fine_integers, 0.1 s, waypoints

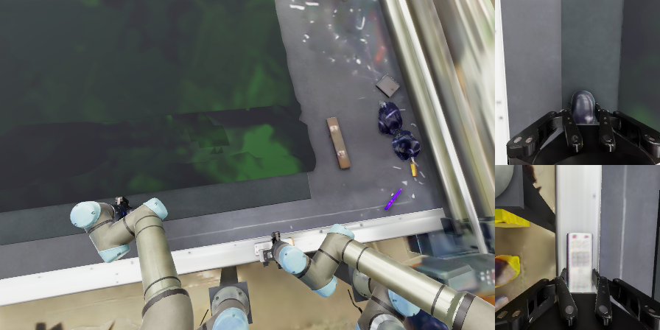R 201 86 17, 0 0 -100, 100 0 0, 56. L 425 678 15, 0 -1 -100, 100 2 0, 49. Camera 372 266 1057, 19 -11 -98, -14 -99 8
20102,8635,1652,-22204,-22220,10,5555,42530,67802,1461,21997,22365,-53,4882

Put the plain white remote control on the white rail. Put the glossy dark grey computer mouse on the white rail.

20134,8616,1701,-22229,-22197,29,1518,42384,67806,3058,22177,22235,-35,940
